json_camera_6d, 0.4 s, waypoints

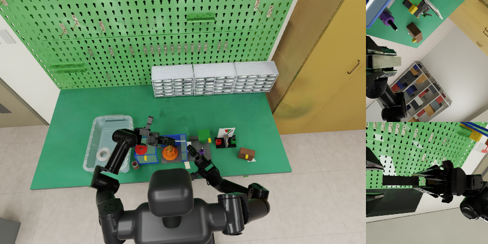R 40 157 1273, -63 -76 -14, 3 15 -99, 33. L -61 120 1265, 98 16 7, 4 16 -99, 18. Camera 1425, -1 -53 -85
{"right": {"position": [0.040, 0.157, 1.273], "rotation": [-0.772, 0.631, 0.073, 0.031, 0.153, -0.988], "gripper": 0.033}, "left": {"position": [-0.061, 0.120, 1.265], "rotation": [0.174, -0.973, -0.149, 0.045, 0.159, -0.986], "gripper": 0.018}}

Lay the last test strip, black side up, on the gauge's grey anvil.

{"right": {"position": [0.016, 0.123, 1.270], "rotation": [-0.772, 0.631, 0.073, 0.029, 0.150, -0.988], "gripper": 0.034}, "left": {"position": [-0.061, 0.120, 1.265], "rotation": [0.173, -0.973, -0.152, 0.043, 0.161, -0.986], "gripper": 0.004}}
